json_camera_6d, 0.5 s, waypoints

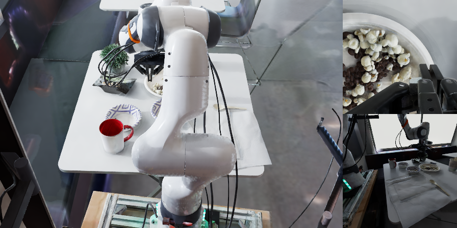R -93 -155 1557, -3 70 71, -100 1 -6, 7. Camera 1063, 1 -71 -70
{"arm": {"position": [-0.093, -0.155, 1.557], "rotation": [0.049, 0.710, -0.702, -0.998, 0.013, -0.057], "gripper": 0.007}}

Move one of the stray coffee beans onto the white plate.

{"arm": {"position": [-0.057, -0.193, 1.622], "rotation": [0.319, 0.665, -0.675, -0.948, 0.210, -0.240], "gripper": 0.000}}
